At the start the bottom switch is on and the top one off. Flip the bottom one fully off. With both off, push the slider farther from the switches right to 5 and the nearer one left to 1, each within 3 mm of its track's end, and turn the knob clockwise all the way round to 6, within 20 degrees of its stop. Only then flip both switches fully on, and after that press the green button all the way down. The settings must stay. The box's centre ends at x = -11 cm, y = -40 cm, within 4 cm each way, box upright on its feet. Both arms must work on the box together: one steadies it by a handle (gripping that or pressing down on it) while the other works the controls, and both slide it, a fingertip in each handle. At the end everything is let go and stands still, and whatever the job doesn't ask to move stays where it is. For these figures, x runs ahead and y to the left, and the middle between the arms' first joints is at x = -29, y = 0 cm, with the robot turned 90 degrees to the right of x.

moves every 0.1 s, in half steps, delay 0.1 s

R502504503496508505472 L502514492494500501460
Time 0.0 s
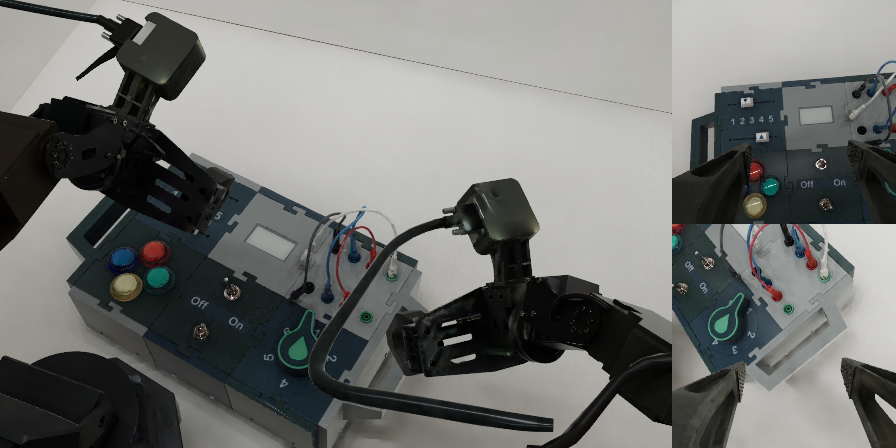C556 R518657325456580541588528539068 L466637356530579554583507444068

R501510506490514510472 L504528482490500503460
R502520508482522517484 L508542473484500504460
R505526509479526519500 L510548469481500506465
R504526511478528522500 L508552466479498507477
R502526512478530522500 L506554467478498510495
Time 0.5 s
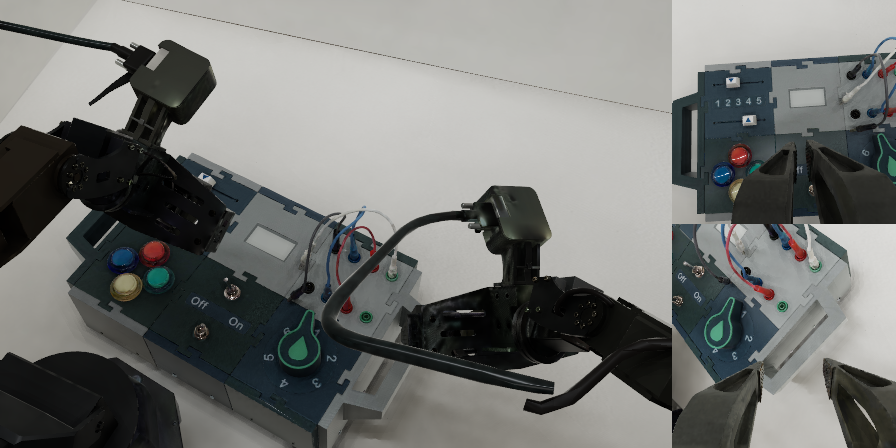C556 R519661326454580538589539524041 L467644351527584546583503445003

R501524513476530523500 L508554466480498509500
R501524511476528523500 L508554466480500509500
R502522515479528523500 L508554466479500507500
R500520516479530523500 L507552468479498507500
R500516516481528523500 L507552468481498506500
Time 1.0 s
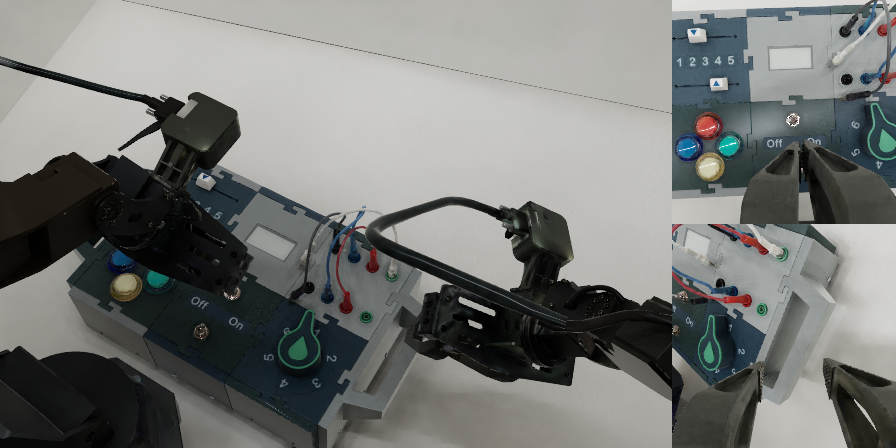C556 R520668327449579534583555496041 L468655344522592534584499446000

R499514514481524520500 L508546470482498505500
R499510514486520515500 L507536475484498504500
R498506513489516513500 L504530479487498505500
R498502513493512511500 L506526483489498504500
R497502511494510510500 L505524484490500503500
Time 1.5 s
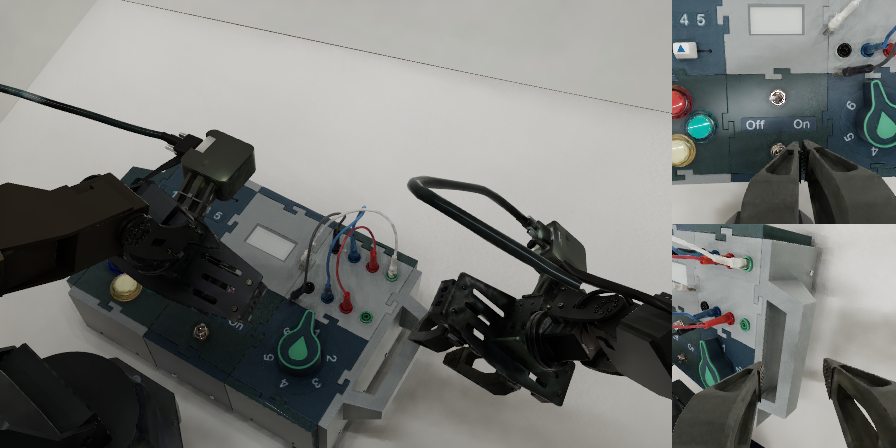C556 R521672329446578533574562474041 L470663338519595523585496448000

R497500511495508507500 L502520487492500502500
R497498511497506506500 L500516488495500503500
R496498509497506506500 L501514490495500503500
R499498510497508506500 L503516489495500503500
R497496511498508508500 L504516491495500503500
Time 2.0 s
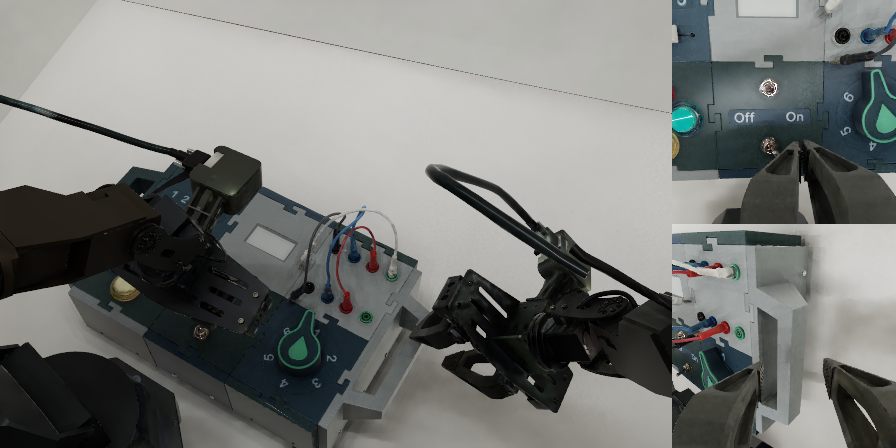C556 R521674330444577532569564466041 L470666336517597519586495449000

R496498509498504505500 L501512493
R497494506 L501506497
R498494505 L501504497
R495492503 L498506497
R497490506 L498504497
R498492508
R498492505 L498504497
R498490508 L499504498
R497490506 L499504498
R496492505
R497492506
R496492505
R496492505
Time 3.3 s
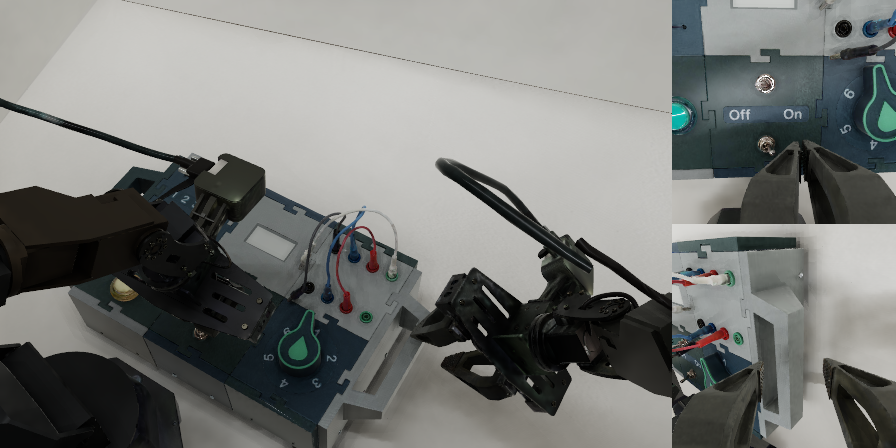C556 R521675330444576533566565462041 L471668335516597517586495449000

R498490508
R496494505
R497490506
R497492506
R496492505
R497490506
R497492506
R496494505
R497492506
R498492508
R497492506
R498492505
R485500511504494500500
R476508514506490499500
R467516519506488499500
R463516521507490501500
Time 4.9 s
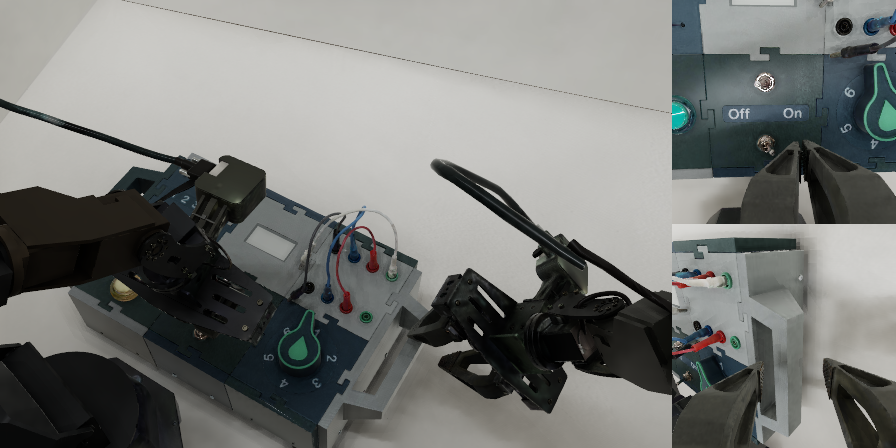C556 R520677331444576532567565464041 L471668335516597517586495449000

R474510515505494502500
R477506513505496502500
R476506511
R479504512
R482500508503498501493
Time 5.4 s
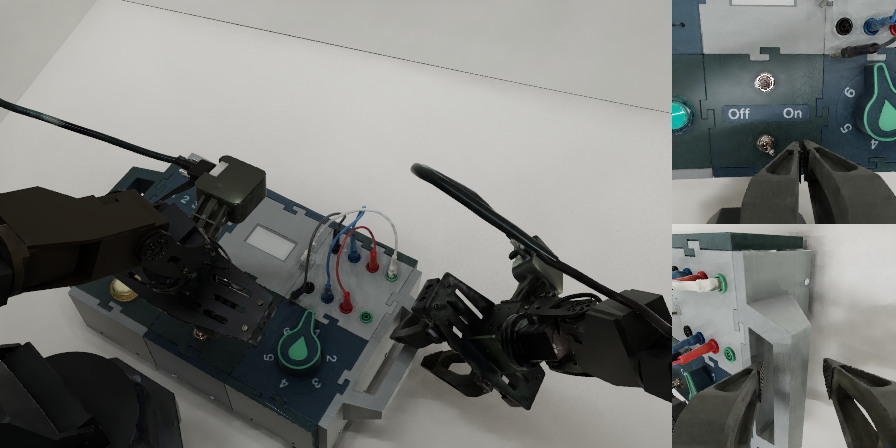C556 R516681333443576532568565466041 L471668335516597517586495449000

R487500505503498501493
R488494507503496501462
R489492504503496501466
R495494503503496501480
R494494501503496501480
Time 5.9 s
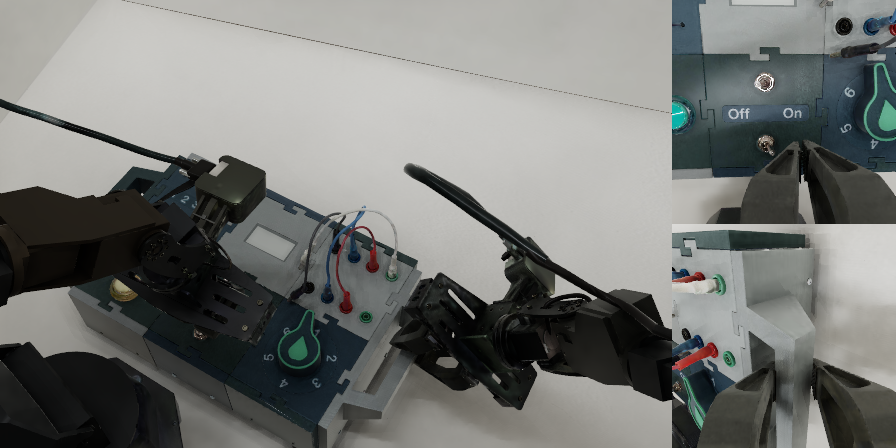C556 R515682334443576532568565466021 L471668335516597517586495449000

R495494503503496501480
R493500504
R495506503
R495512503
R496514500
R493510499
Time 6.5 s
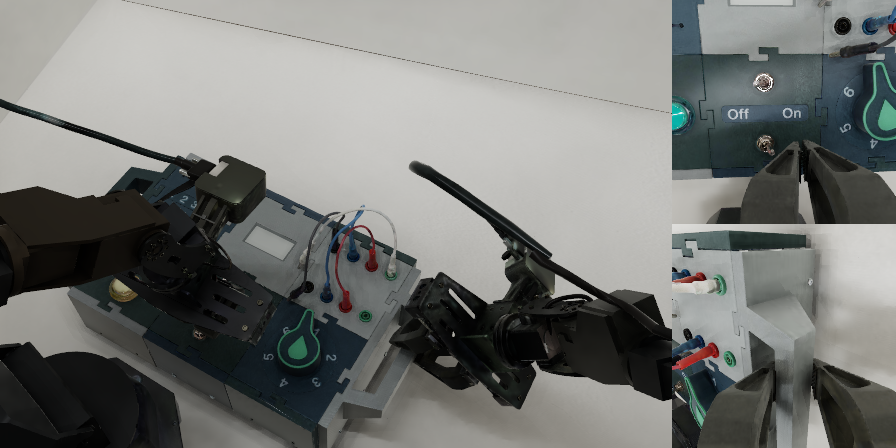C556 R515682334442575532567566466021 L471668335516597517586495449000

R497510499
R497508499
R495510496
R495510498
R495510498
R495508498
R495510498
R496510498 L494514501499498498500
R496510498 L488526502502498499500
R496510498 L483536503
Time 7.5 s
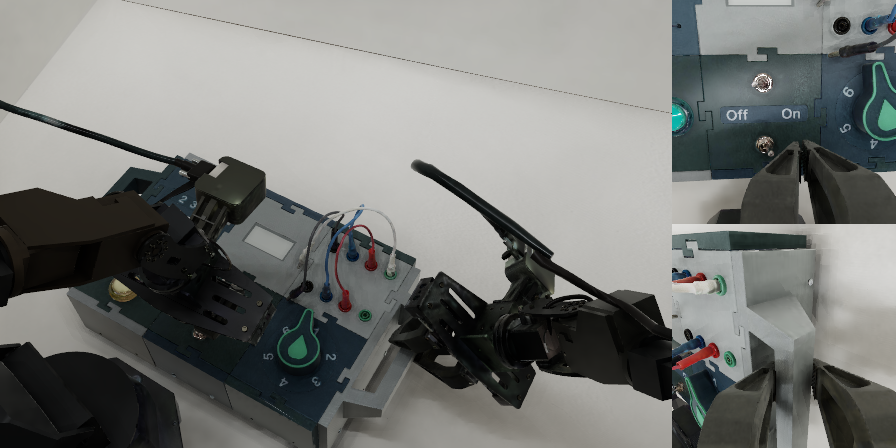C556 R515682334442575533567567466021 L470669335517597517586494449000

R496512498 L488536502
R495510498 L479524507502500503500
R496510498 L467512512503498505500
R496510498 L472504511
R497506499 L480502509
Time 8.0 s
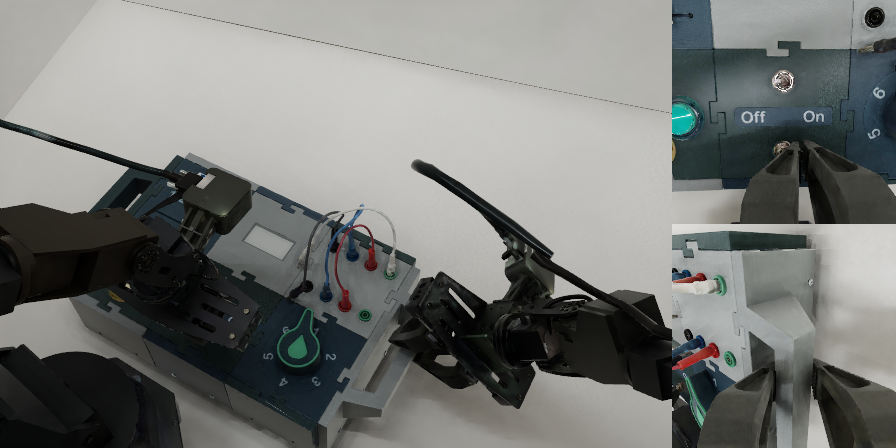C556 R515682334442575533567567466021 L466674337515597519587496450000

R496508498 L507496501501500497500
R495508498 L526492497
R495510498 L555494499500498491500
R496510498 L577496502501496486500
R496510498 L563496506502496487500
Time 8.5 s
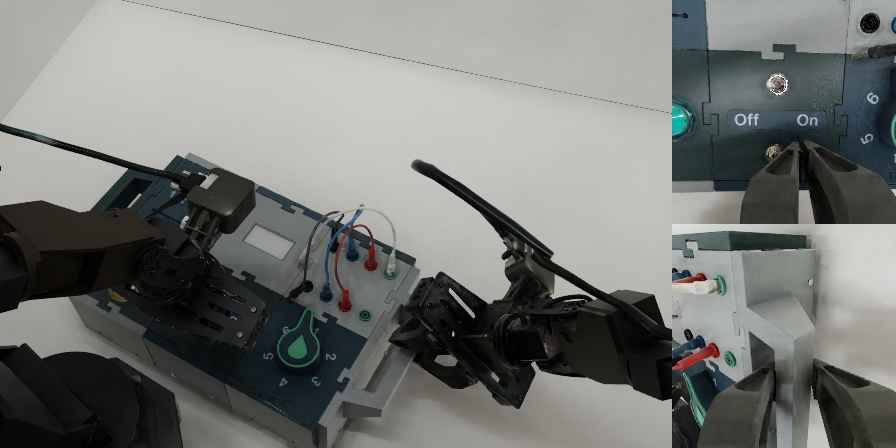C556 R515682334442575533567567466021 L470674336517597519588494453000

R497510499 L564496512502494487500
R499510498 L571496524501490486500
R496510498 L567494524502494487500
R496510498 L562492520501498490500
R497508499 L558492518501498493500
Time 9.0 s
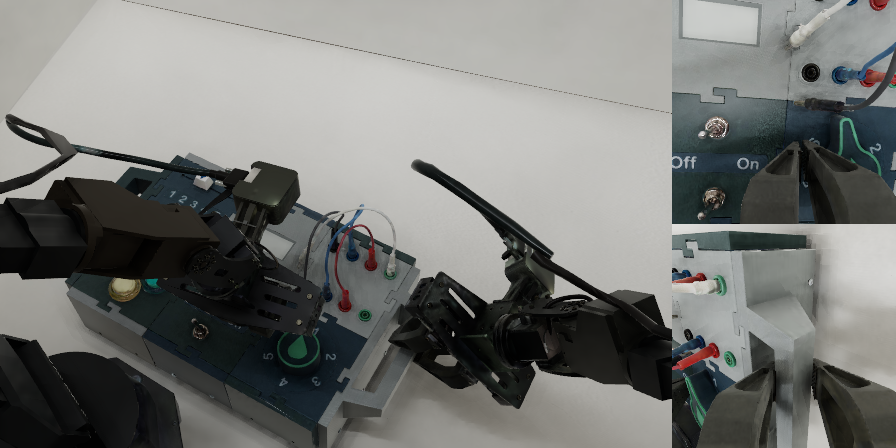C556 R515682334442575533567567466021 L483675339524595520590486458000

R497510499 L562494508501506493500
R497508499 L564492503502512492500
R497508499 L564492487505520493500
R497508499 L564492471506530494500
R496510498 L548490450501530497500
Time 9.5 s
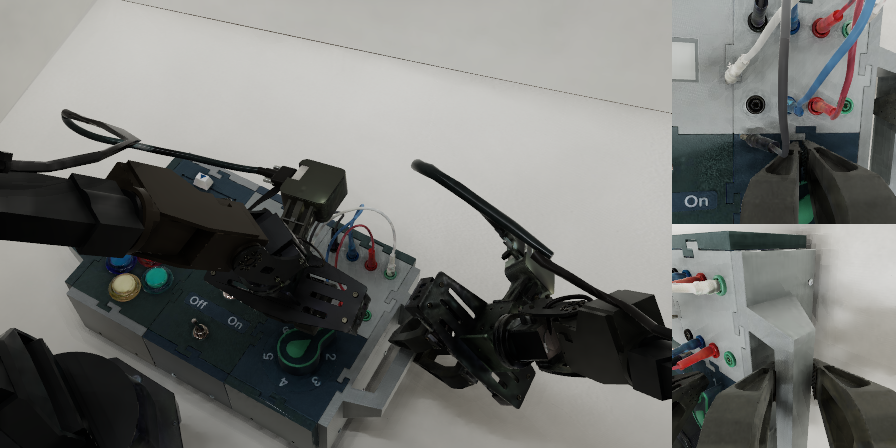C556 R515682334442575533567567466021 L495675338528594518586483452000

R496508500 L533488440496524500500
R495508498 L498494436493514504500
R496510498 L474498434492506507500
R497508499 L473500456494502506500
R495508498 L460500470496500505500
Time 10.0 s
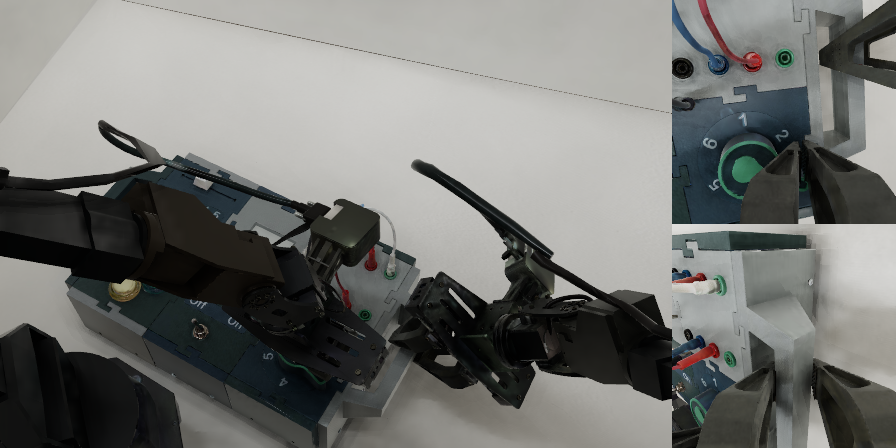C556 R515682334442575533567567466021 L497675326528596510580483442000

R496510498 L446500478498496504500
R495510496 L432500493500494504500
R497508499 L428500511503496505500
R496510498 L440500536506494506500
R497508499 L451500551507492505500
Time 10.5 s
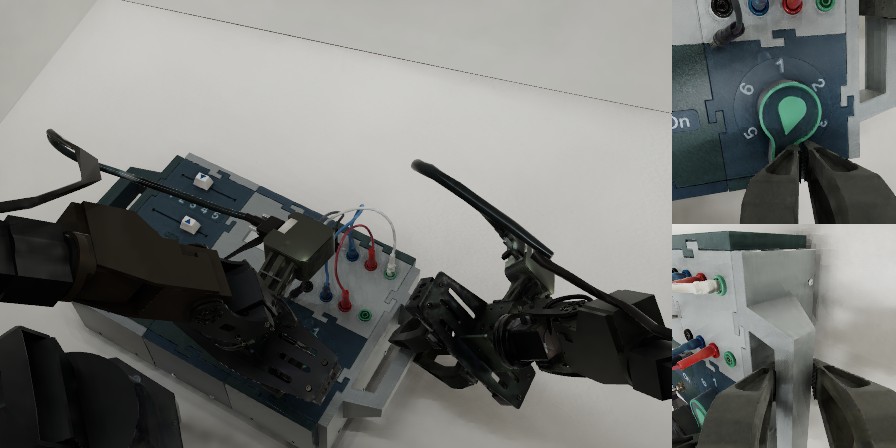C556 R515682334442575533567567466021 L486674324524596510581486443000

R495508498 L471500537505494504500
R496510498 L489498534504496502500
R497508499 L503496533
R497508499 L507494537504498500500
R496510498 L512492533
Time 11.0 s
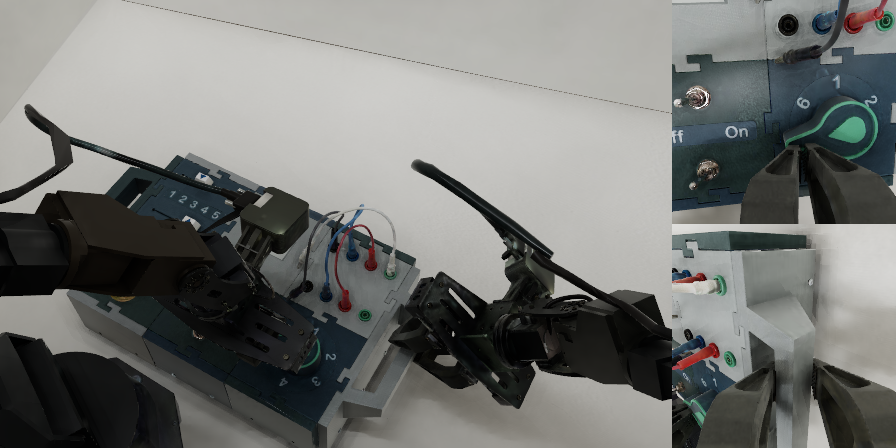C556 R515682334442575533567567466021 L480675331520597513583490446000

R499510498 L514492529
R497508499 L515492526
R496508498 L515492526503498498500
R497508499 L512494521
R496508500 L514492520
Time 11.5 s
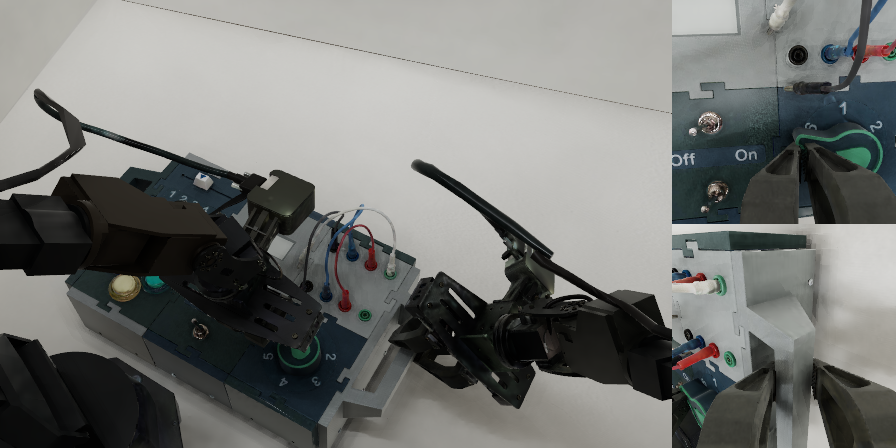C556 R515682334442575533567567466021 L482675336520597514584491447000

R497510499 L515494519
R497508499 L514492517
R495506498 L516490516
R497508499 L515488514504502495500
R497508499 L515488514
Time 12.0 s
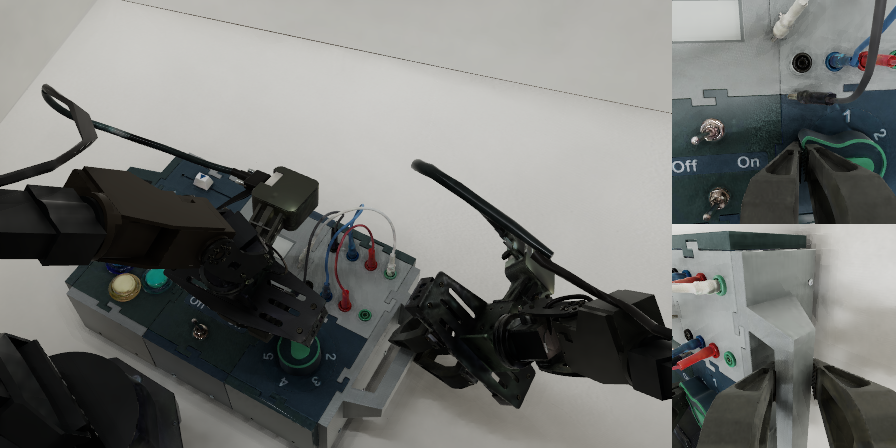C556 R515682334442575533567567466021 L482676337518597514585492447000

R497508499 L515486514504500495500
R497510499 L515486514504500495500
R495508498 L517486513506500494500
R495510496 L517486513506500494500
R496510498 L517486513506500494500
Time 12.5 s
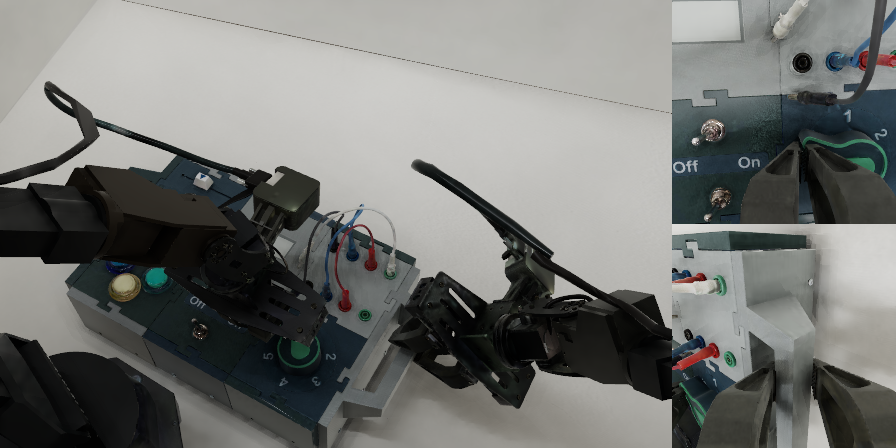C556 R515682334442575533567567466021 L482676337518597514584492447000

R496510498 L516488512506500494500
R496510498 L516488512504500495500
R499510498 L497478506508498493500
R496510498 L476466502509494492500
R496510498 L467462528510494494500
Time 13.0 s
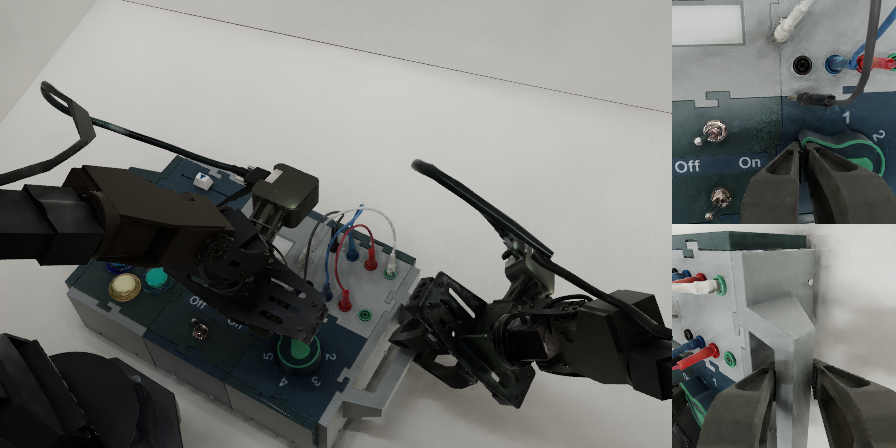C556 R515682334442575533567567466021 L482674338519597516585492448000

R497508499 L464470555510494501500
R496510498 L475478560508496502500
R496508498 L477478566510498501500
R496510498 L472484573511498503500
R496510498 L473486570511498503500
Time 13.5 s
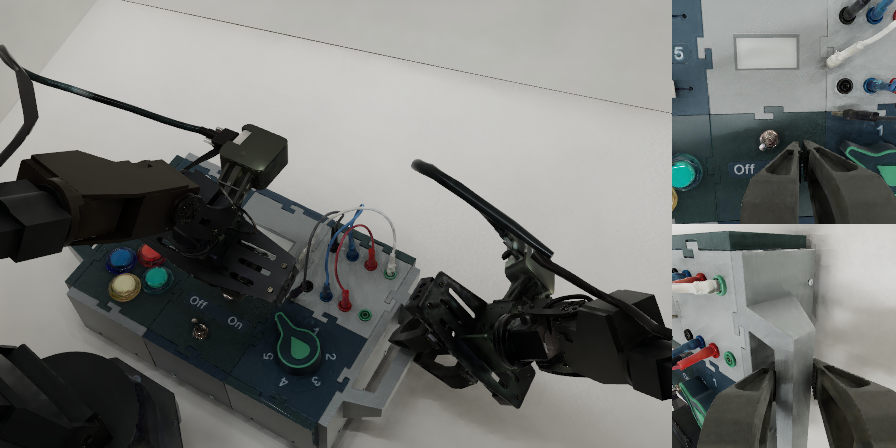C556 R515682334442575533567567466021 L475669347518596522586496449000

R496510498 L471488574509496504500
R496510498 L468490578509498504500
R496510498 L472490569508498502500
R497506499 L470490572509498504500
R495508498 L468490578509498504500
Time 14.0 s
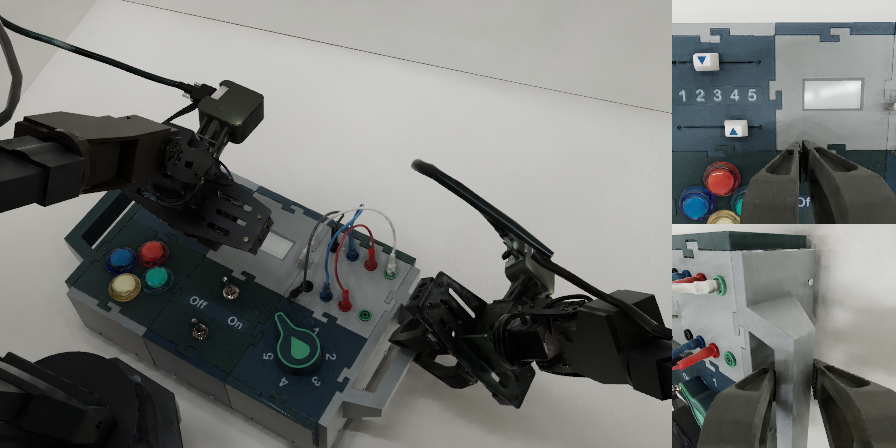C556 R515682334442575533567567466021 L467669361513596526586502450000

R496510498 L471490571509498504500
R497510499 L468492573509498504500
R496510498 L467492579509498504500
R496508498 L465494580509498504500
R496508498 L463498581508496502500
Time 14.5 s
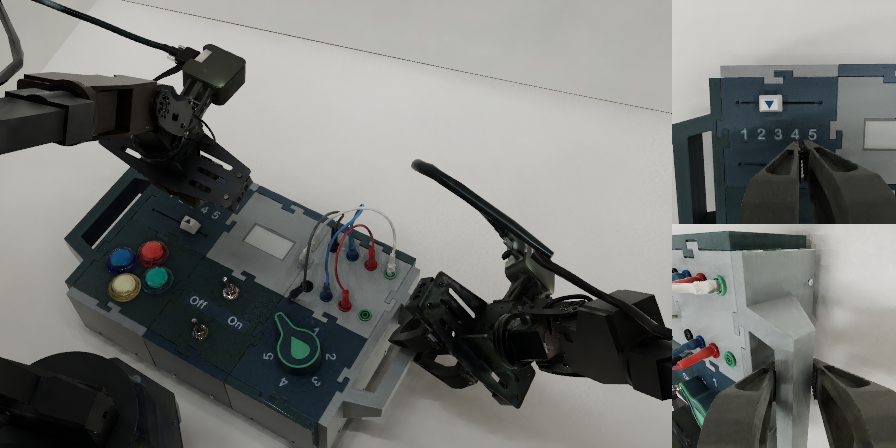C556 R515682334442575533567567466021 L460670375509596528586507450000

R496510498 L464500582509498504500
R496510498 L474498559508498502500
R496510498 L486502540507500501500
R496508498 L496508530506500499500
R497508499 L503514514
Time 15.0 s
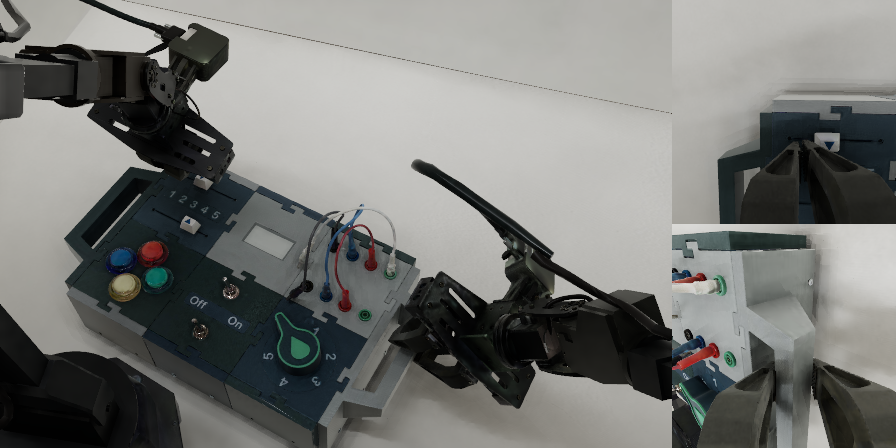C556 R515682334442575533567567466021 L455674385507595529587509451000

R496510498 L510514501503500498500
R496510498 L531504485502500496500
R495508498 L548496475502502495500
R496510498 L560488473503504494500
R496508498 L564488471505504493500
